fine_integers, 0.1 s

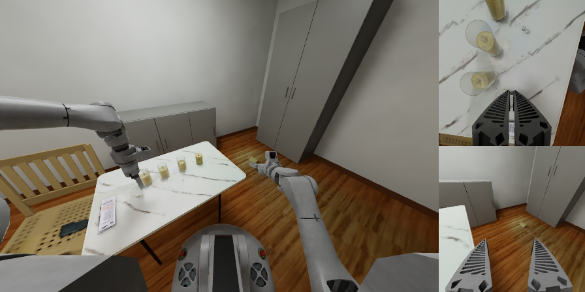R 487 -243 72, 86 -2 -51, -1 -100 2, 119. L 304 425 77, -1 0 -100, -73 -68 0, 9. Base. Camera -117 24 601, 84 0 -55, 0 -100 0
48712,-24324,7200,27082,52,15396,11900,30380,42530,7703,-28798,12533,107,904,0,0,0

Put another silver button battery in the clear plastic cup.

48715,-24316,7223,27086,55,15374,11892,29636,45471,7204,-29172,11583,66,0,-10,9,3
